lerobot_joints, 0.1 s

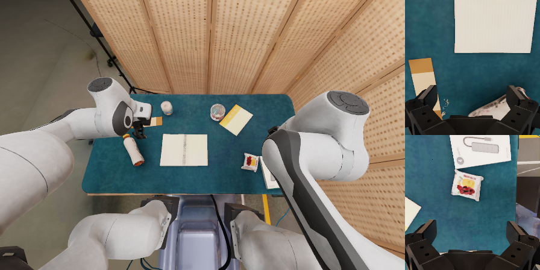R joints 1 -40 0 -154 -1 112 45, 326 -250 312, -3 -1 -100, -100 -2 3, 85. L joints 4 -15 7 -150 1 136 49, 415 328 213, 2 -1 -100, -99 -11 -2, 85. Camera 158 8 846, 37 4 -93, 10 -99 0
{"right_j1.pos": 0.9, "right_j2.pos": -39.8, "right_j3.pos": -0.2, "right_j4.pos": -153.7, "right_j5.pos": -0.7, "right_j6.pos": 112.3, "right_j7.pos": 44.5, "right_grip.pos": 100, "left_j1.pos": 4.4, "left_j2.pos": -14.7, "left_j3.pos": 6.7, "left_j4.pos": -149.7, "left_j5.pos": 1.3, "left_j6.pos": 136.0, "left_j7.pos": 48.6, "left_grip.pos": 100}

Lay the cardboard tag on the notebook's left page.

{"right_j1.pos": 0.9, "right_j2.pos": -39.8, "right_j3.pos": -0.2, "right_j4.pos": -153.7, "right_j5.pos": -0.7, "right_j6.pos": 112.3, "right_j7.pos": 44.5, "right_grip.pos": 100, "left_j1.pos": 5.1, "left_j2.pos": -5.4, "left_j3.pos": 7.8, "left_j4.pos": -145.5, "left_j5.pos": 1.5, "left_j6.pos": 140.0, "left_j7.pos": 49.8, "left_grip.pos": 100}
